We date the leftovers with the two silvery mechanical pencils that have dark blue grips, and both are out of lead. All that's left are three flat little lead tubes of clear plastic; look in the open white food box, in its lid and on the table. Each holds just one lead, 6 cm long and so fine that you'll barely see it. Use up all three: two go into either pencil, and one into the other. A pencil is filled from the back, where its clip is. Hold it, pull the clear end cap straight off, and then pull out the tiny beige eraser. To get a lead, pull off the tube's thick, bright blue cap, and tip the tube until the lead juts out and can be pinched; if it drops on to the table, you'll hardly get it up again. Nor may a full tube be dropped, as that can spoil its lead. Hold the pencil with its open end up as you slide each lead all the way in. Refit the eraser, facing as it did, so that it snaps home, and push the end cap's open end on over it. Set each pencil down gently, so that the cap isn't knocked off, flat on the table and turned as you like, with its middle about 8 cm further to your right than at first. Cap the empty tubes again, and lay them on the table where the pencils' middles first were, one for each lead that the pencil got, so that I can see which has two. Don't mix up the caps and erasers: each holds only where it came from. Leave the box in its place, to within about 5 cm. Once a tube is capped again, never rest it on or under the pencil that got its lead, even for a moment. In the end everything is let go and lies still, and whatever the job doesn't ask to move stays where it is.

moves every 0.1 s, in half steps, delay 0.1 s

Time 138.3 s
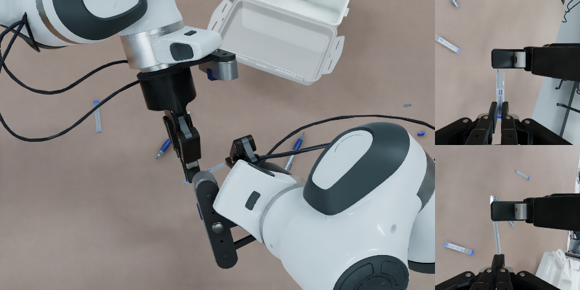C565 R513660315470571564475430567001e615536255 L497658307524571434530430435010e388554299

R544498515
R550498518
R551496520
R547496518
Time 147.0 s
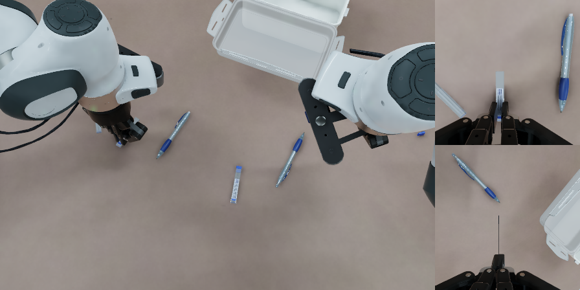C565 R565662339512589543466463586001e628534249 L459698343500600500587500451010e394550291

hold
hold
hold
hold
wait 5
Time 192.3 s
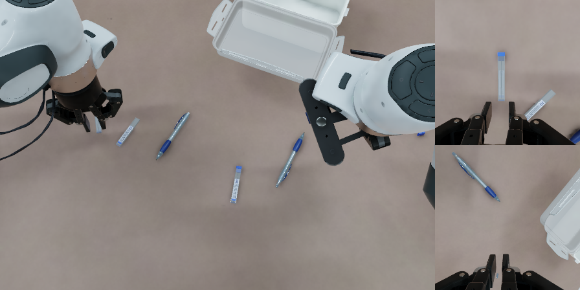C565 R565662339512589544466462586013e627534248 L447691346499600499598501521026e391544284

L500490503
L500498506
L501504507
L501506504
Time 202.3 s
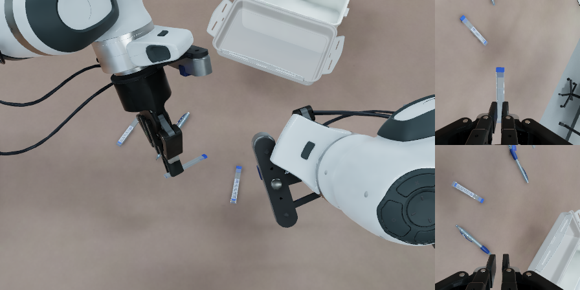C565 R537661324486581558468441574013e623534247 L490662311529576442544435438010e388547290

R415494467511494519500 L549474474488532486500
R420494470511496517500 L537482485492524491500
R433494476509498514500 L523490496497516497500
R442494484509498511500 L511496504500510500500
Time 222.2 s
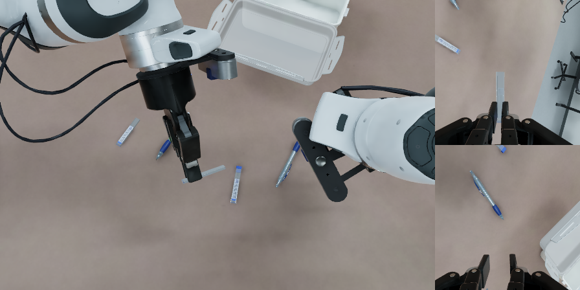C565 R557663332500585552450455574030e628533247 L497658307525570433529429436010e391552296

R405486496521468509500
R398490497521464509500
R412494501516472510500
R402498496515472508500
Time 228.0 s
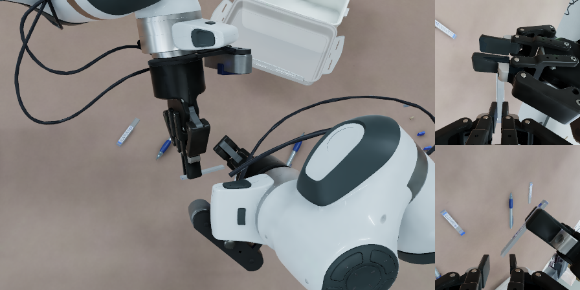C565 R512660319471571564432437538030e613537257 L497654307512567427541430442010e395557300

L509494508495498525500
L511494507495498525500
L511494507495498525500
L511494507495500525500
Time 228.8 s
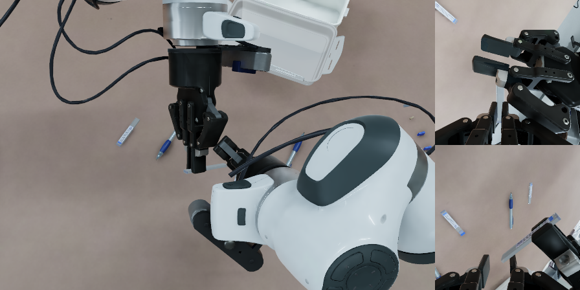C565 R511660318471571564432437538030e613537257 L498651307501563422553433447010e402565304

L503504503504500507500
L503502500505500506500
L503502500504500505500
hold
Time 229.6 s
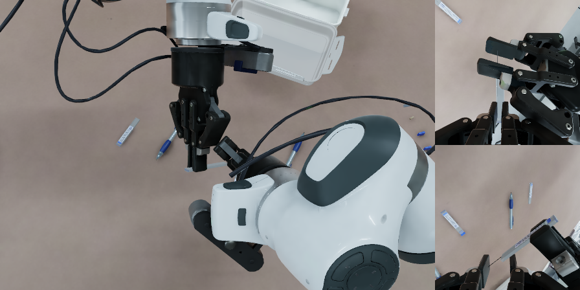C565 R512660318471571564432437538029e613537257 L499651308499564423555436446010e403565304

L500504494505500493500
L499508493507500486500
R500500503 L498514494509500479500
R501498504 L494516492511500473500
R502498506 L490516488511500470500
R505496506 L487514485510498471500
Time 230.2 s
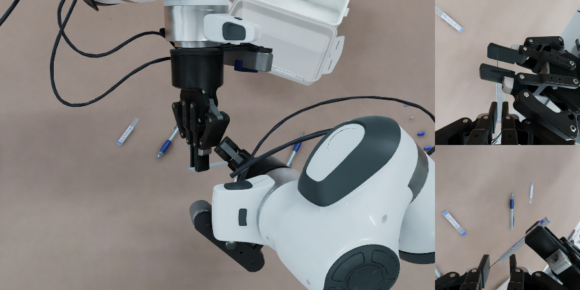C565 R512661318471571564432437538029e613537257 L500654309503567426550435443010e402563303

R509496508 L483510483508498469500
R511496509 L482510481508498469500
R513496510 L482510481508498469500
R515498508 L480510483510498471500
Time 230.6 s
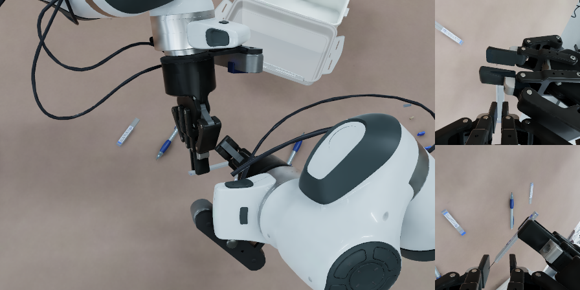C565 R512661319471571564432437538029e613537257 L500656309512570429541432440010e398559301

R516498507 L480510485510498471500
R519498507 L480510485510500471500
R520500502500506503500 L480506485506500479500
R522504495498510507500 L480502485503500485500
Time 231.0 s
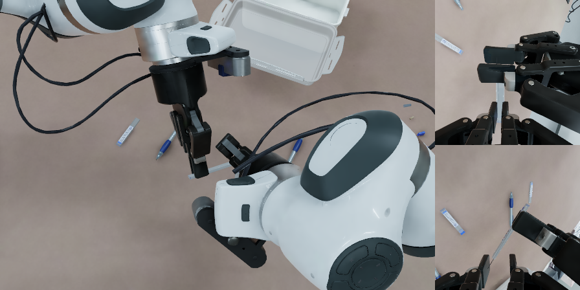C565 R512661320470571564432437538029e614537258 L500659309521571433533430436010e394555298

R522504492495516512500 L484498487501498492500
R522504489493520514500 L487494490501498492500
R522502489493522516500 L489492493499498493500
R522502486491522518500 L488492495499498493500
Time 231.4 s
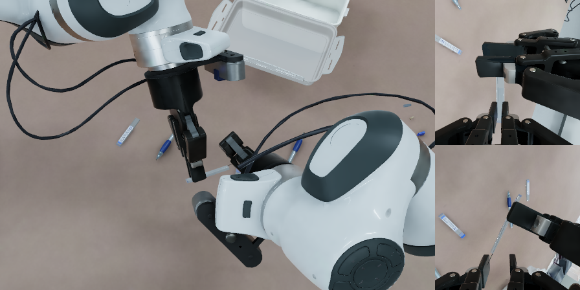C565 R512661319470571564440434545029e614537258 L499659308522571433531430436010e393554298

R523500484491524518500 L486494496
R524500482491524518500 L489496499
R523500481491524518500 L493498498
R524498479491524518500
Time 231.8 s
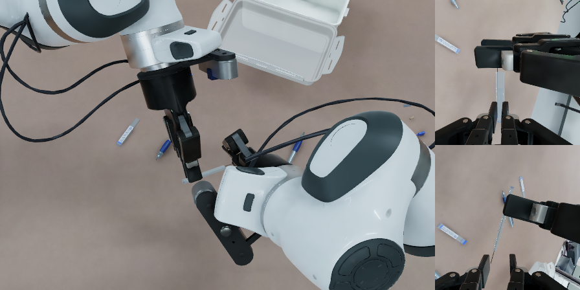C565 R513661319470571564452431555029e614537258 L497659307524570433529429436010e391553297

R524498479493524519500 L504500499
R526498478491524521500 L506500500
R522496476493522516500 L506500500
R519496476494520515500 L504500502
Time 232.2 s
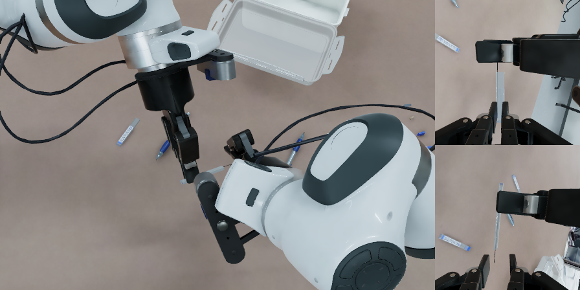C565 R513662318470571563467430563029e614537257 L497658307525570433529429436010e391552296

R512494477496512508487 L504500502
R508494478498508504487 L504500502
R507494481500506500488 L504500502
R510494484 L504500502
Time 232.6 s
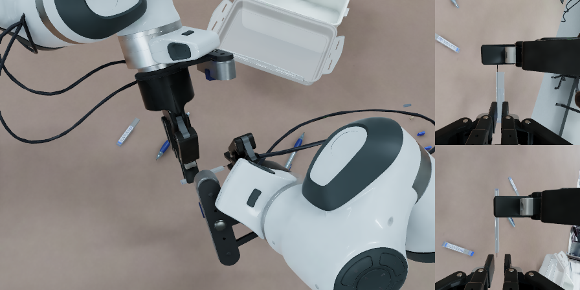C565 R512662316469571563473430566017e614537257 L497658307525570433529429436010e391552296

R511494488 L504500502
R512494490502506499500 L504500502
R514494491502506499500 L504500502
R514494491 L504500502
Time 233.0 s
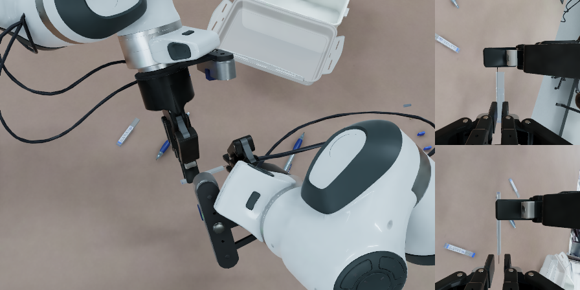C565 R512662315469571563474430567017e614537256 L497658307525570433529429436010e391552296

R513496494 L504502502
R515500496
R512502498
R508502501
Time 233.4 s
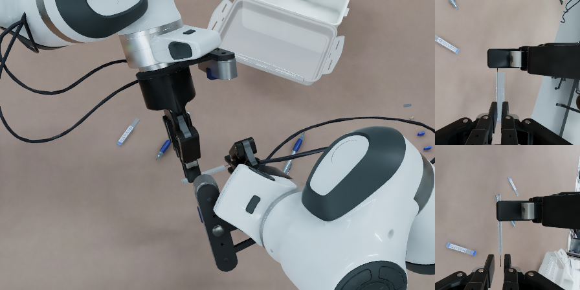C565 R513661315471571564475430567017e614537255 L497658307525571434529429436010e391552296

hold
hold
hold
hold
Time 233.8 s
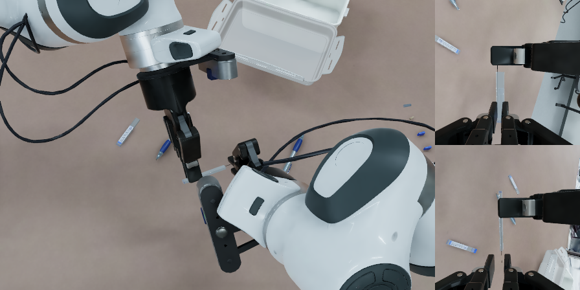C565 R514661314471571564475430567017e615537255 L498659307525570433529429436010e391553297

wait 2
R500500503
R502498506
R502498506 L496498498
R502498506 L496498498
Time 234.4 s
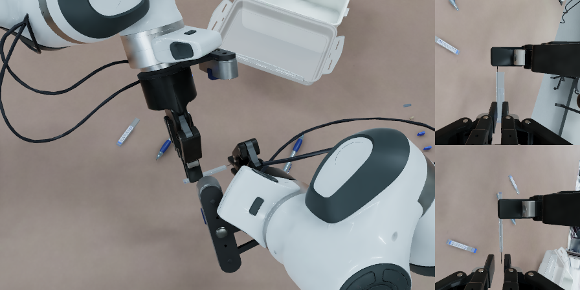C565 R514661315471571564475430566017e615537255 L498659307525570433529429436010e391553297

R501498504
R501498504
hold
hold
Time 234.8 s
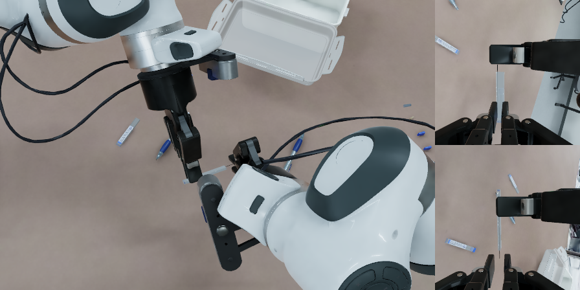C565 R514661315471571565475429566017e615537255 L498659307525570433529429436010e391553297

hold
hold
hold
hold
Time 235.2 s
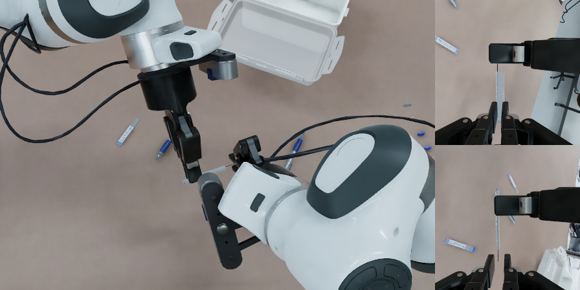C565 R514661315471571564475430566017e615537255 L498659307525570433529429436010e391553297

R500500497497500500500
R499500496
hold
hold
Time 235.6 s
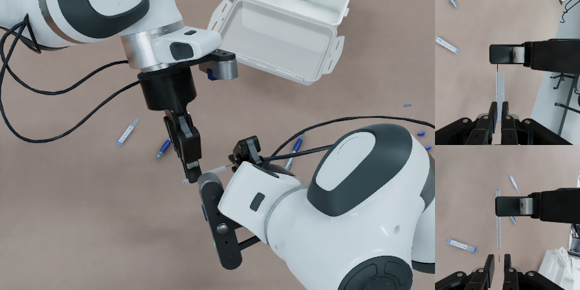C565 R514661315471572563475430567017e615536255 L498659307525570433529429436010e391553297

hold
hold
hold
R502500499500500500484
R502500499500500500484
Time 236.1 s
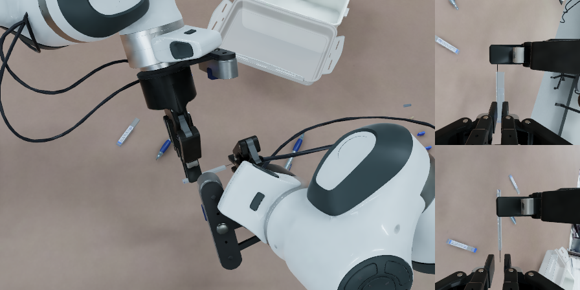C565 R514661315471572563475430567017e615536255 L498658307525570433529429436010e391553297

R502500499500500500484
hold
hold
hold
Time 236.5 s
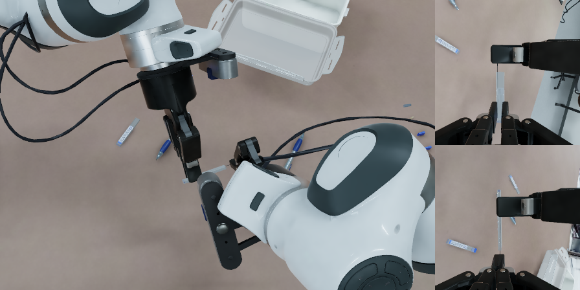C565 R514661315471572563475431567001e615536255 L497658307524570433529429436010e391553296

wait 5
R506500500
R511498504
R518498506
R525498508
R534498513
R540498516
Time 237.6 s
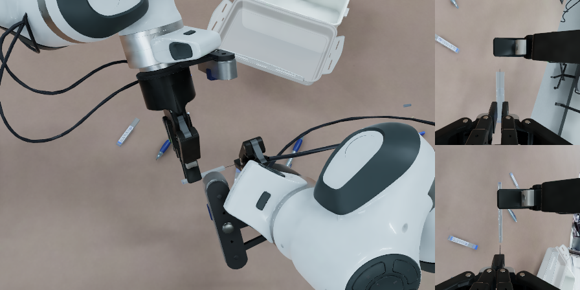C565 R516661315471572563475431568001e617536254 L497658307524570433529429436010e391553296

R540498519
R535498517
R528496515
R517496511
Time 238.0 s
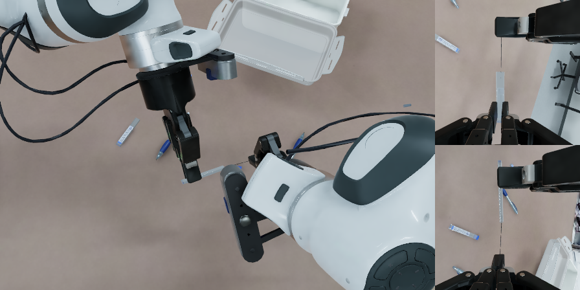C565 R522661317472573563476432569001e619535252 L497658307524570433530429436010e391552296

R513496512
R513498512
R514498514
R517498514
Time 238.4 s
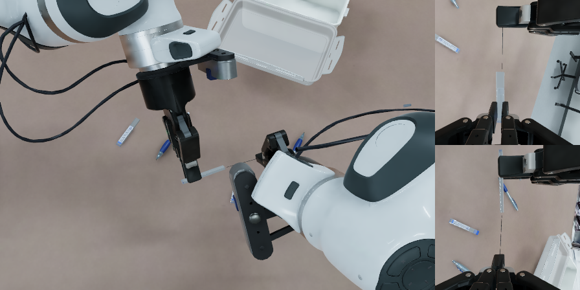C565 R525661318473573563475432569001e620535251 L497658307524570433529429436010e391552296

R513498512
R509496511
R504496507
R500496506
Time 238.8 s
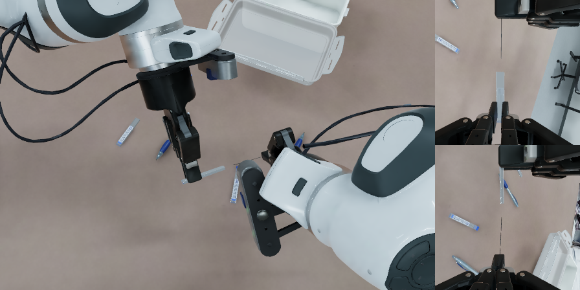C565 R527661319473573563474432568001e621535250 L497658307524570433529429436010e391552296

R498496507
R498498507
R497498505
R498498504
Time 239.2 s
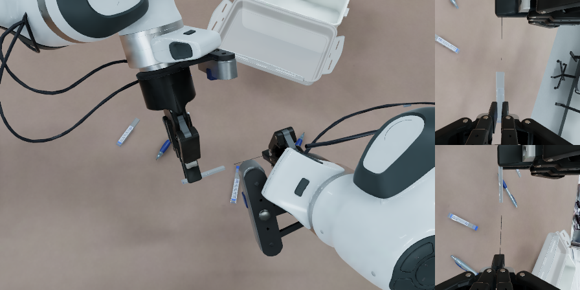C565 R527661319472572563475431568001e621535250 L497658307524570433529429436010e391552296

hold
hold
hold
hold
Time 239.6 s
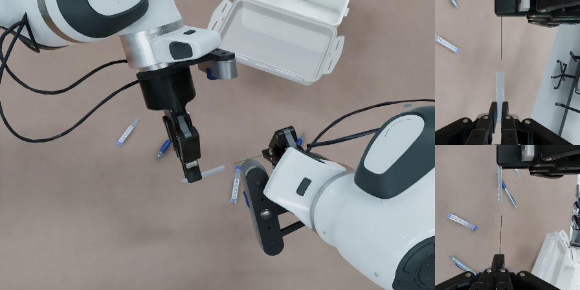C565 R527661319471572563475431567001e621535250 L497658307524570433529429436010e391552296

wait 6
R522502513495502494500
R549502527490506485500
R573504540486508478500
R591504543482510473500
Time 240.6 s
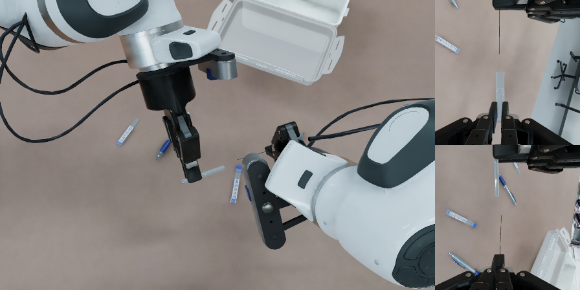C565 R529661322474574562474433569001e622535250 L497658307524570433529429436010e391552296

R600506538481510471500
R582506523486508478500
R582506520486508478500
R586510519485508476500
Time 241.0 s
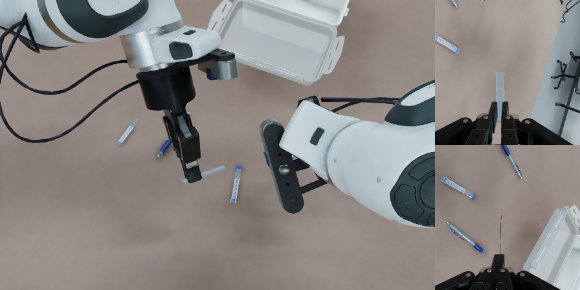C565 R541660330486581557470441575001e625534249 L497658307524570433529429436010e391552296

R598510527481510471500
R585510520485508476500
R588510520484508474500
R589514519482508473500
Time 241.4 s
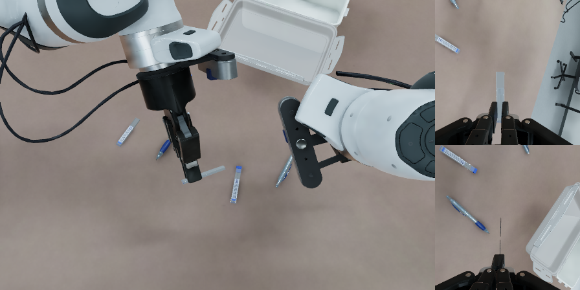C565 R551660335496585552468449580001e627534248 L497658307524570433529429436010e391552296

R600514523479510468500
R581512516482508473500
R551510504487504482500
R523508493491502489500
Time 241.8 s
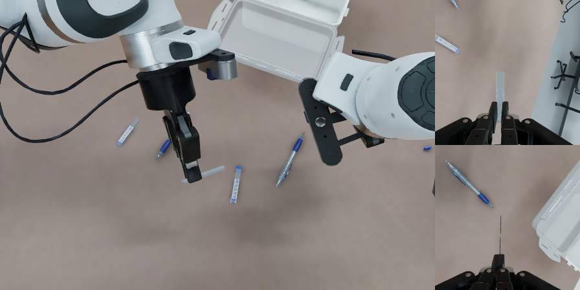C565 R563661341507588547467458584001e629533249 L497658307524570433529429436010e391552296

R511508485491500492500 L491508511507494505500
R508508485491500492500 L480516522513488510500
R510508487492500491500 L461526538523480518500
R510508487492500491500 L446532548529472525500
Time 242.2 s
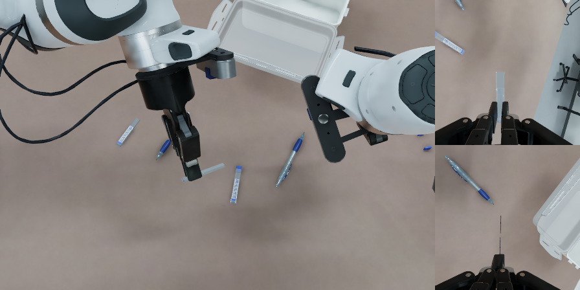C565 R564661341508588546467459585001e629533249 L497660309525573436532431435010e391552295

R505506488495500494500 L434536555533468530500
R499504490 L427536559536466530500
R499502496 L425536560537466532500
L427536559537466532500
